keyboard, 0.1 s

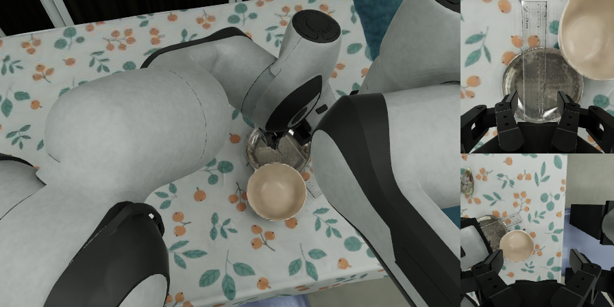R 182 561 230, 2 100 -2, 20 -2 -98, 85. L 115 794 393, -1 100 -2, -84 -2 -55, 52. Camera 866, 0 91 41, 100 0 0

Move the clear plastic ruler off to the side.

L> f5 x1
